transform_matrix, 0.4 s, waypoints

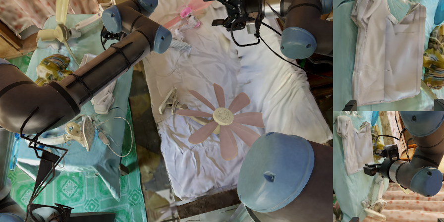R 713 -141 460, 23 89 -40, 14 38 91, 88. L 736 238 218, -2 59 -81, -3 81 59, 88. Camera 133 -114 1030, 37 10 -92, 12 -99 -6
right matrix: -0.965 0.136 0.226 0.713 0.261 0.382 0.887 -0.141 0.034 0.914 -0.404 0.460; gripper: 0.088
left matrix: -0.999 -0.033 -0.023 0.736 -0.040 0.809 0.587 0.238 0.000 0.587 -0.809 0.218; gripper: 0.088

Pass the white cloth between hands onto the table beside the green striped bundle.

done
